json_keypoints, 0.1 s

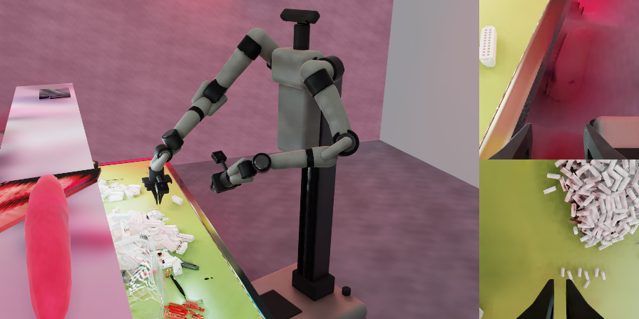R 577 -159 31, 0 -1 -100, 97 -26 0, 8. L 402 -28 92, -1 -82 -58, -100 0 1, 33. Base. Camera 1341 1410 825, -55 -76 -34, -81 59 0
{"right": {"points": [576.4, -158.4, 151.0, 563.2, -155.9, 30.9, 590.0, -163.0, 31.0]}, "left": {"points": [402.8, 70.1, 161.7, 375.6, -27.8, 92.5, 428.7, -28.0, 92.2]}, "base": [0.0, 0.0, 0.000]}

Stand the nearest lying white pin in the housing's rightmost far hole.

{"right": {"points": [578.2, -156.1, 149.4, 564.8, -153.3, 29.4, 591.8, -160.4, 29.4]}, "left": {"points": [402.8, 70.1, 161.7, 375.4, -27.8, 92.6, 428.8, -28.0, 92.3]}, "base": [-0.2, 0.1, 0.000]}
